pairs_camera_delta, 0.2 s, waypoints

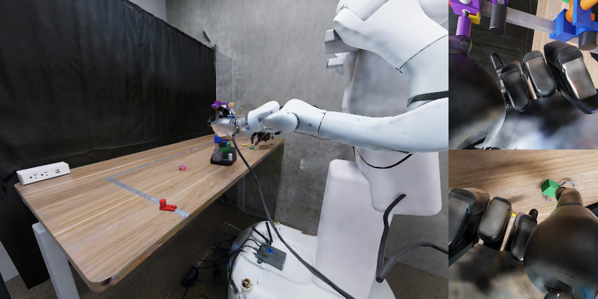R 215 -43 1145, -48 87 11, 25 26 -93, 37, tips -25 -138 245, -23 -187 246, -5 -143 145, 21 -137 143, 37 -147 131. L -37 -162 733, -18 -59 79, -59 70 39, 31, tips -44 146 231, -43 187 229, -20 155 132, 0 156 130, 15 166 116. Camera 294, 0 -97 -26

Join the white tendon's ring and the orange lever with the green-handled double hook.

R: position x=-5 y=+15 z=+0 rotation rx=-0.4 ry=-0.5 rz=+0.1 grip=-1 thumb thumb_x=+0 thumb_y=+0 thumb_z=+0 index index_x=+0 index_y=+0 index_z=+0 middle middle_x=+0 middle_y=+0 middle_z=+0 ring ring_x=+0 ring_y=+0 ring_z=+0 little little_x=+0 little_y=+0 little_z=+0 | L: position x=+0 y=+0 z=+0 grip=+3 thumb thumb_x=+0 thumb_y=+1 thumb_z=+0 index index_x=+0 index_y=-1 index_z=+0 ring ring_x=+0 ring_y=+0 ring_z=+0
